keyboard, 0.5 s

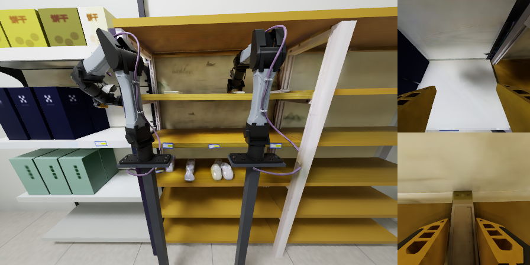R 244 -14 888, 1 65 76, 100 1 -2, 38. L -505 55 724, 1 56 83, 100 -1 0, 93. Camera 264, -1 31 95, 100 2 0

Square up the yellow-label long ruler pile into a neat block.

R> r4 s55 i1 z28
